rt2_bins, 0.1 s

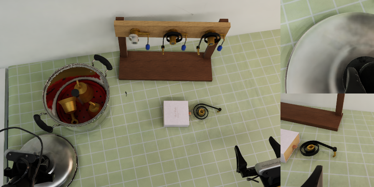R 172 -289 153, 94 5 -34, 9 -99 8, 100. L 231 378 89, 52 -13 -84, -27 -96 -2, 36. Camera 95 74 987, 33 -5 -94, -15 -99 0

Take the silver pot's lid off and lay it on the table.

0 128 128 128 128 128 128 0 128 128 125 128 128 128 255
